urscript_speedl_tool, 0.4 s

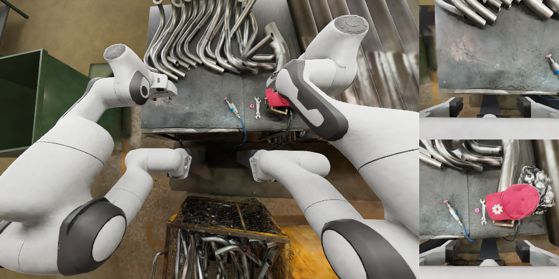R 304 548 301, 0 100 0, 100 0 -4, 78. L -309 568 296, 1 100 -3, 100 -1 2, 78. Camera 865, -10 99 12, 100 10 0

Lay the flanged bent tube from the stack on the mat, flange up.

speedl(in_tool([0.196, -0.078, -0.063, -0.12, -0.06, 0.12]), a=5) # right
rq_move(1) # right
speedl(in_tool([0.000, 0.000, 0.000, 0.00, 0.00, 0.00]), a=5) # left
rq_move(0) # left
